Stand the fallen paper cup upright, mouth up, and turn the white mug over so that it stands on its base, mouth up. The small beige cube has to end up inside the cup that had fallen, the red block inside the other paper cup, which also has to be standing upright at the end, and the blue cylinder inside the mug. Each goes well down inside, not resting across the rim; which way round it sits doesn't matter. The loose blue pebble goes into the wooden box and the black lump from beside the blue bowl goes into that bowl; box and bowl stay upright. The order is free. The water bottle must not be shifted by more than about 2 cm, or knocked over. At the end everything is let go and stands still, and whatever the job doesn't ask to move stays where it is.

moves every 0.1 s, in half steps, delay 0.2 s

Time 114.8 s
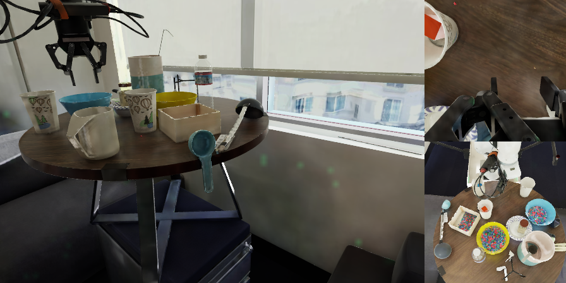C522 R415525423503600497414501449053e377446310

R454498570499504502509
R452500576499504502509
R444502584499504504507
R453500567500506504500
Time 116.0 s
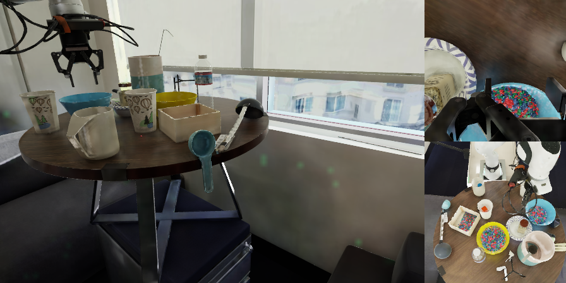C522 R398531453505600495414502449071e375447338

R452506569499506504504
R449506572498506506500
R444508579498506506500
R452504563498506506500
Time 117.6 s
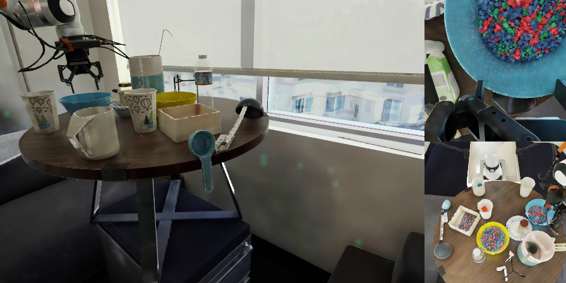C522 R378544492507600494414503449087e370464375

R472496517497506507500
R473494515497506507500
R474492511497506507500
R474492511497506507500
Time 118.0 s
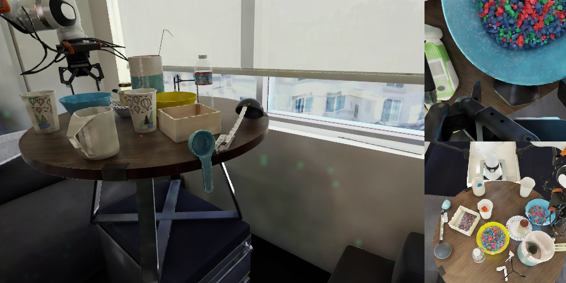C522 R377545495508600494414504449087e369467378

R475494510495506509500
R478492507495506509500
R480490503497506507500
R483486500497506507500
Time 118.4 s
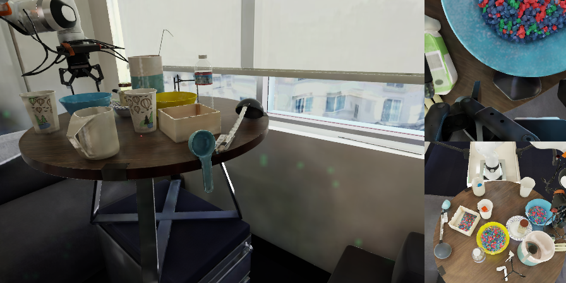C522 R376546497508599493414503449087e369469380

R482484495497506507500
R483482494497506507500
R483484494497506507500
R487486495499504508500
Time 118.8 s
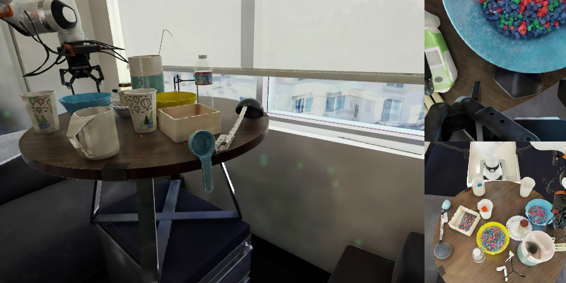C522 R375546498507599493414503449087e369470381

R493492497500504506500
R499496497
R503498497
R503500497
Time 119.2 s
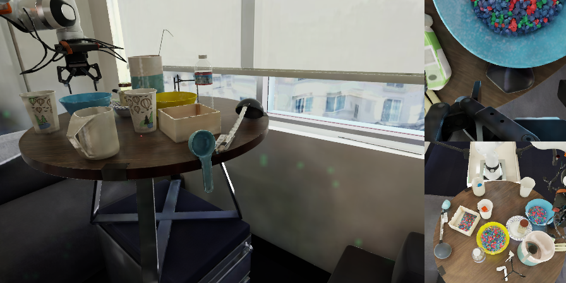C522 R373545497504600492413500451087e369470382

hold
hold
hold
hold
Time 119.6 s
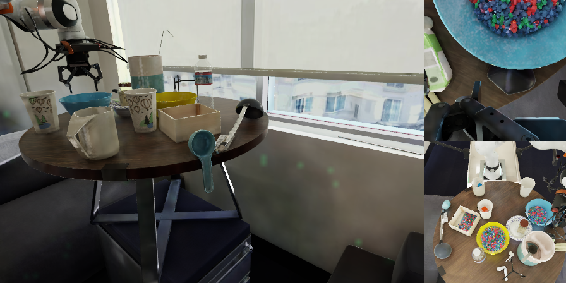C522 R373545497504600492413499451087e369470382

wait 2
R501516498
R501530498
R501542498
R502544501
R502540505
R502534507
R502530507
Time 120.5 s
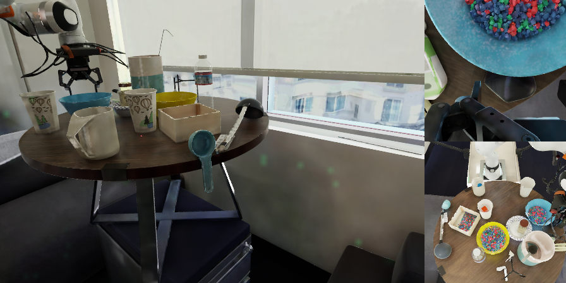C522 R373550496504600491413499451087e369470382

R502528507
R501528509
R503528510
R503522510
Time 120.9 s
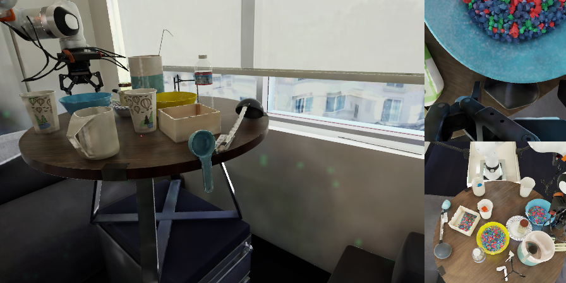C522 R373553496504600491413499451087e369470382

R503518510
R501512509
R503510510
R503508510
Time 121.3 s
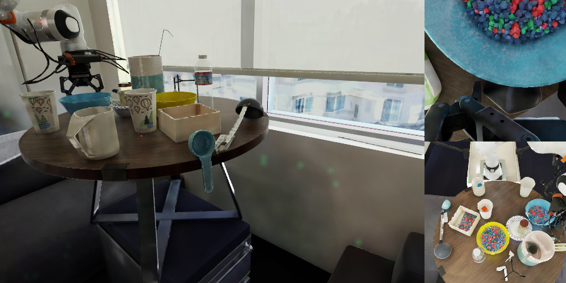C522 R373555496504600491413499451087e369470382

R501508509
R502508507
R500506504
R501504503
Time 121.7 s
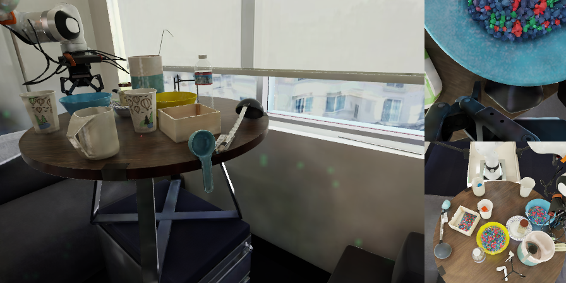C522 R374555497504600492413499451087e369470382

hold
hold
hold
hold
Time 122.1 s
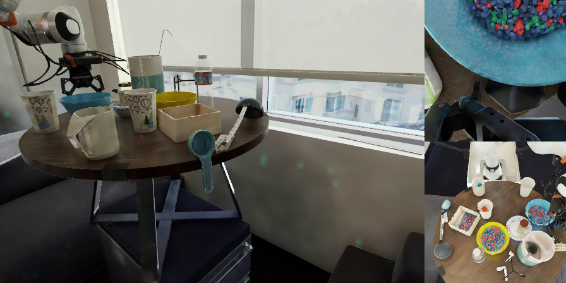C522 R374556497504600492413500451087e369470382

R500500500498500499460
R500500500498500499460
R500500500498500499460
R500498500500500500460
R500498500498500499460
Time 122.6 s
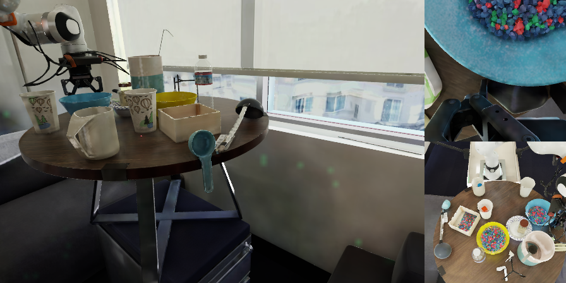C522 R374556497504600492413500451068e369470382

R500498500498500499460
R500498500498500499460
hold
hold
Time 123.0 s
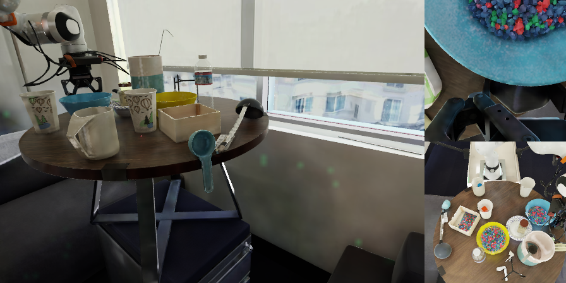C522 R374556497504600492413500451068e369471382

hold
hold
R498488510
R494476517
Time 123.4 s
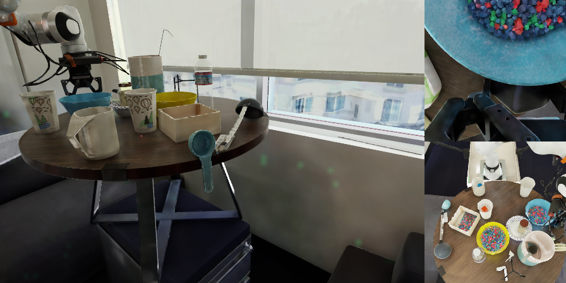C522 R373556497504600492413499451068e369471383

R491448524
R487428529
R488408525503502499490
R489398524503504499490
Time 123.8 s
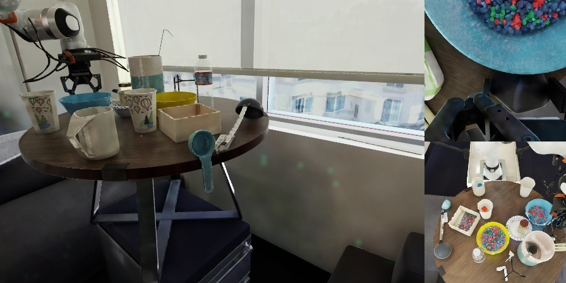C522 R372548499504600491413499451068e369473384

R494388510503510499490
R497384501503516499490
R508396479501526498490
R519412462500532500490
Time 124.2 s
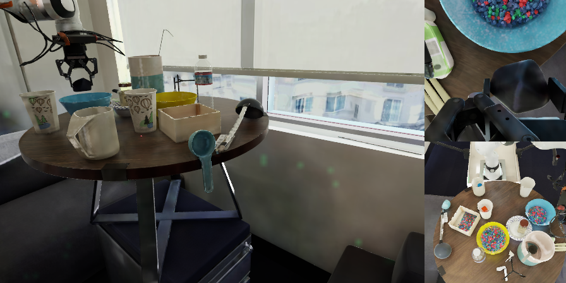C522 R371531499504600491410500457068e369473385

R531450441500538500490
R538476423502540501490
R531494426499532502490
R529518419501528503490
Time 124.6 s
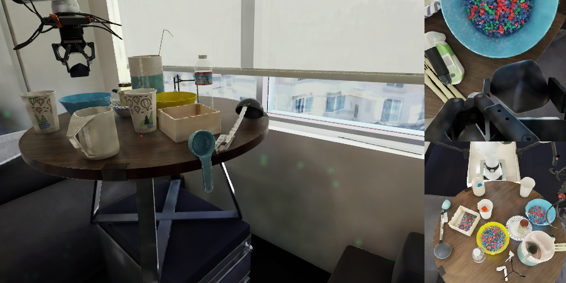C522 R376523494504599491403501474068e370469381

R528536416503526503490
R526544420503524503490
R528556416503522503490
R530564417505520504490
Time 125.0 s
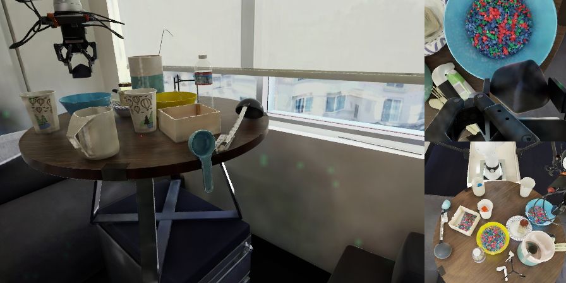C522 R381527486503599489401501487068e371462373

R522554431505516504490
R519554439505512504490
R516552448505508504490
R509540461505506504490
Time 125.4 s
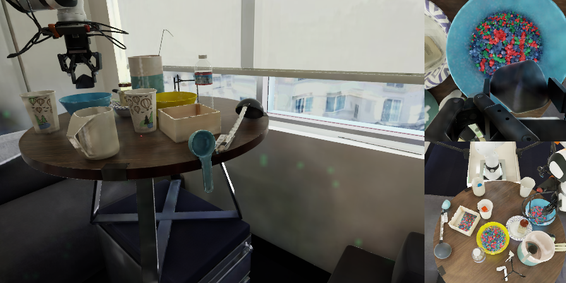C522 R386535479502599489400501494068e373458367

R503540469505504504490
R500538478506502502490
R496530481507502503490
R498528484506500502490
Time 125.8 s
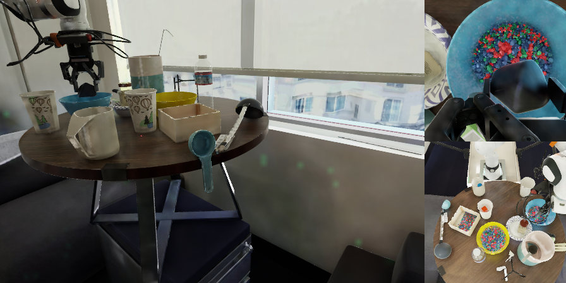C522 R387541476502599488400501496068e373457365

R496524483505500504490
R498522484505500504490
R497518486506500502490
R496520488506500502490
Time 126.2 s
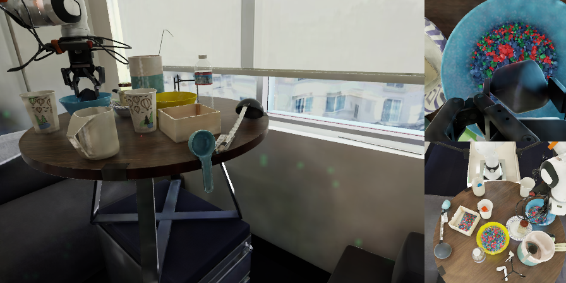C522 R387545476502599489400501496068e373456365

R496520488506500502490
R496520488505500504490
R495518490505500504490
R497512490505500504490
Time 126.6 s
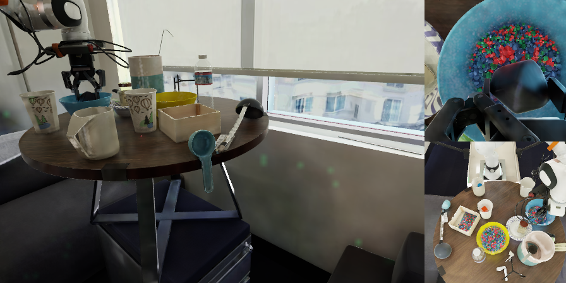C522 R387548475502599489400501496068e373456365

R497508492506500502490
R497506492506500502490
R497504492505500504490
R497504492505500504490
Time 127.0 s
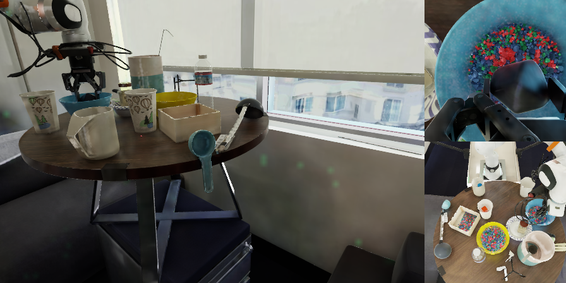C522 R387548475502599489400501496068e373456365

R495502490
R498498489
R499496491
R500496494
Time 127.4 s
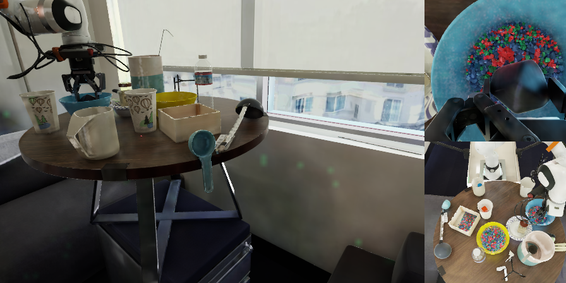C522 R386549475500600491400500497068e373456364

hold
hold
hold
R499502504
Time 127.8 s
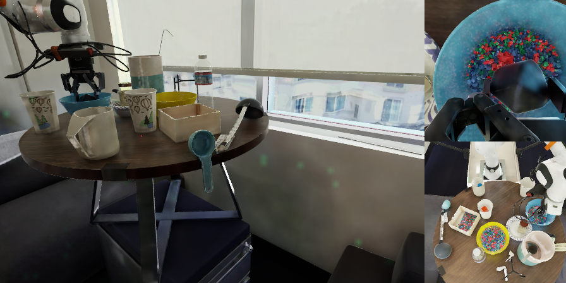C522 R387549474500600491400499497068e373455362

R499502504
R499502504
R500502504
R500502504
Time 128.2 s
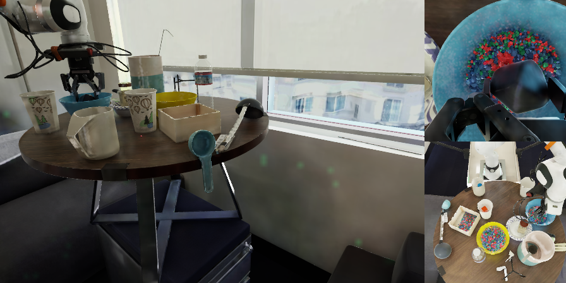C522 R386549474500600491400499496068e373455362

R500502504
R500502504
R500502504
R500502504
R500500504
R500500504
R500498504
R500498504
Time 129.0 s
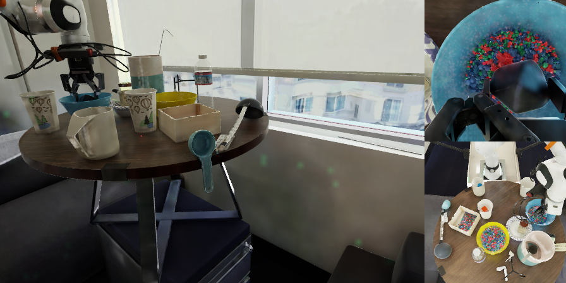C522 R386549474500600491400499496068e373455362

hold
hold
hold
hold
R501500498500502500514
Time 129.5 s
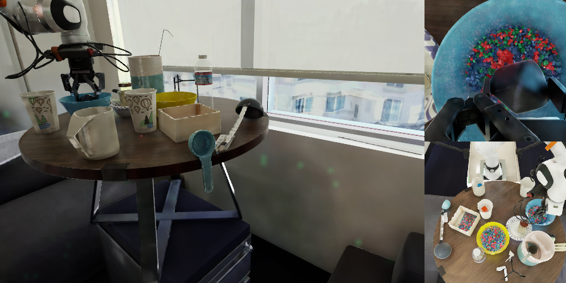C522 R386549475500600491400500496068e373455363

R501500498500502500513
R501500498500502500513
R499500497500500500507
hold
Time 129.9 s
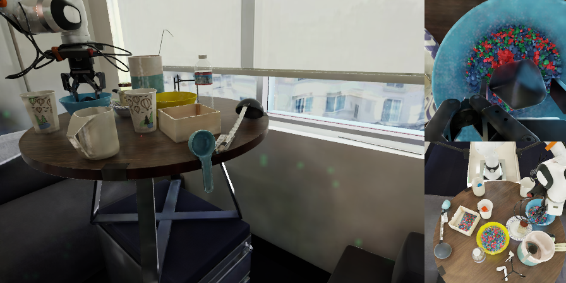C522 R386549475500600491400500496081e373455363

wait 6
R501482498
R501466498
R501434496
R500406494
R500384494498500499507
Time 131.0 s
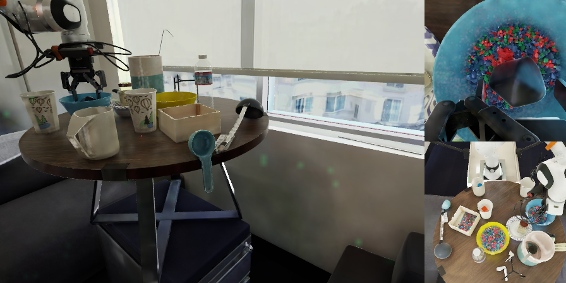C522 R386547475500600492400500496080e373455362

R500374494498502499507
R502408494498502499505
R502446494
R503482497
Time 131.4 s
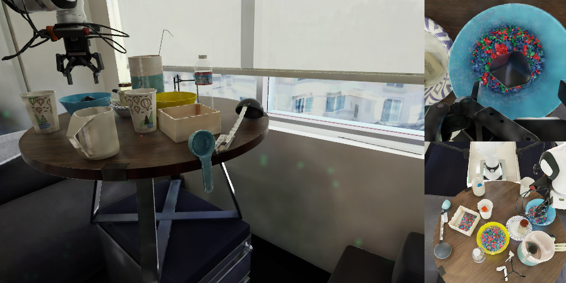C522 R386529475499600493400499496088e373454360

R503498497
R503502497
R503502497
hold
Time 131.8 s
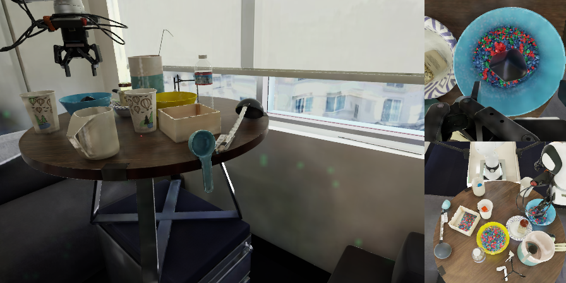C522 R386527474499600492400499496088e373454360

hold
R504498501
R503498503
R504498501
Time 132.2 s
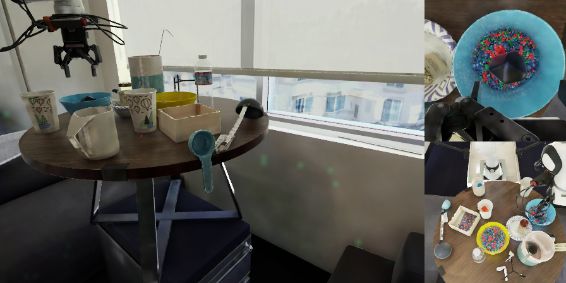C522 R386528474499600491400499497088e373454360

R504498501
hold
hold
hold
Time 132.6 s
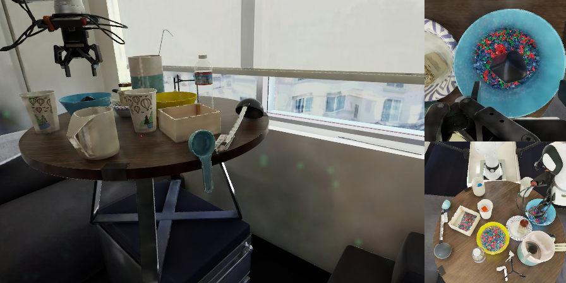C522 R386527474500600491400499497088e373454360

hold
hold
hold
hold
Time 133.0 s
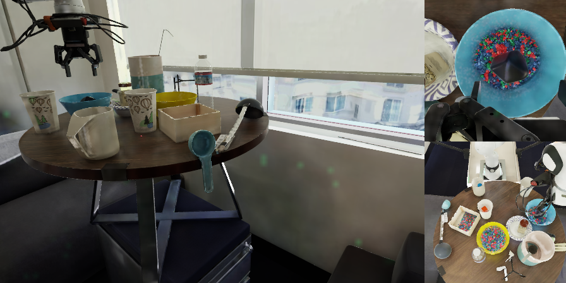C522 R386527474500600491400500497088e373454360

hold
hold
hold
hold
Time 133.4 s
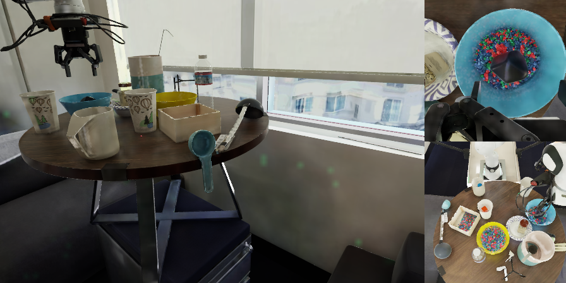C522 R386527474500600491400500497088e373454360

hold
hold
hold
hold
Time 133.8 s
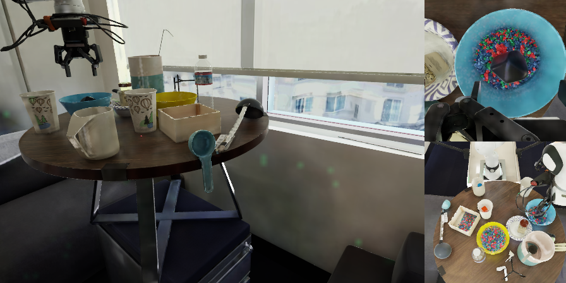C522 R386527474500600491400500497088e373454360

done
